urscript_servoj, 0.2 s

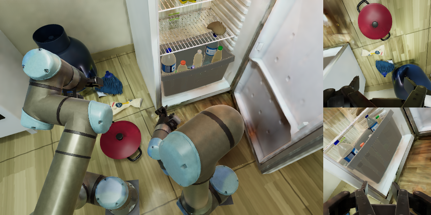R joints 122 -76 152 -219 -132 -109, 378 -49 339, 85 -27 -46, -52 -60 -61, 52. L joints 72 -127 112 -103 -82 -16, 371 284 603, 48 0 -88, -1 100 0, 87. Camera -127 22 1187, 53 -3 -85, -10 -99 -2
servoj([2.1209, -1.3308, 2.6502, -3.8147, -2.3012, -1.9052]) # right
rq_move(104) # right
servoj([1.2563, -2.2190, 1.9484, -1.7922, -1.4257, -0.2755]) # left
rq_move(2) # left

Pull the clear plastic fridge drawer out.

servoj([1.9358, -1.1973, 2.5612, -3.9939, -2.1355, -1.8316]) # right
rq_move(103) # right
